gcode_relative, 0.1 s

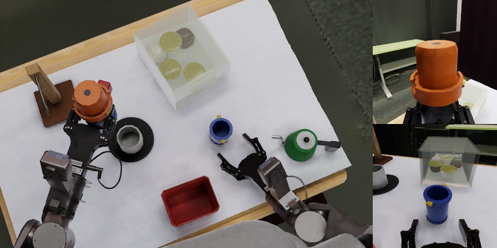R 289 -194 35, 92 26 -29, 27 -96 0, 69. L 429 57 261, 77 -64 0, -64 -77 0, 48. Camera 97 9 1214, 24 -10 -97, -39 -92 0

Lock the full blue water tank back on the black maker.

T1 G91 G1 X1.2 Y0.1 Z-0.1 A0.0 B0.0 C0.0 S70.2
T2 G91 G1 X0.0 Y0.0 Z0.0 A0.0 B0.0 C0.0 S33.6
